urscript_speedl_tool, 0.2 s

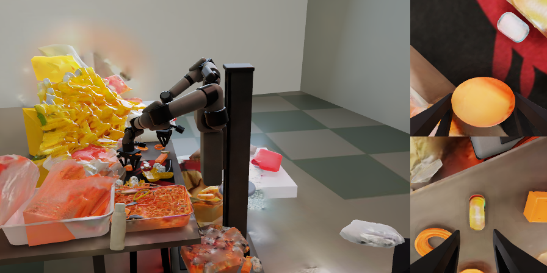R -219 781 2023, 0 100 0, -20 0 -98, 33. L -369 806 1773, -1 100 0, 86 1 -51, 59. Base. Camera 833, 0 34 94, 100 0 0

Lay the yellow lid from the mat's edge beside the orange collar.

speedl(in_tool([0.000, 0.000, 0.000, 0.00, 0.00, 0.00]), a=5) # right
rq_move(156) # right
speedl(in_tool([-0.001, 0.004, 0.012, 0.00, 0.00, 0.00]), a=5) # left
rq_move(101) # left
set_base([0.000, 0.000, 0.00])
